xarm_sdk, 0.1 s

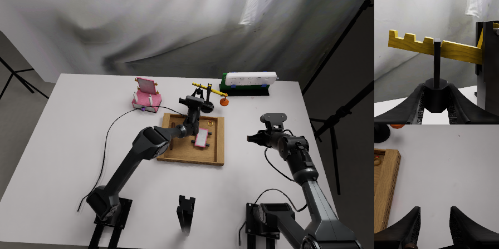R 269 -280 214, 59 4 -81, 6 -100 -1, 30. L 550 -31 114, 98 -17 6, -17 -98 -9, 22. Camera -119 -6 930, 51 2 -86, 5 -100 0
right.set_servo_cartesian([269.4, -280.3, 214.2, -179.2, -35.9, 2.7])
right.set_gripper_position(258)
left.set_servo_cartesian([549.9, -31.2, 113.9, -58.2, -83.6, -131.5])
left.set_gripper_position(186)

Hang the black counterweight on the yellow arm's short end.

right.set_servo_cartesian([269.5, -280.3, 214.3, -179.2, -35.9, 2.7])
right.set_gripper_position(262)
left.set_servo_cartesian([547.8, -35.7, 105.3, -40.8, -86.3, -149.3])
left.set_gripper_position(0)
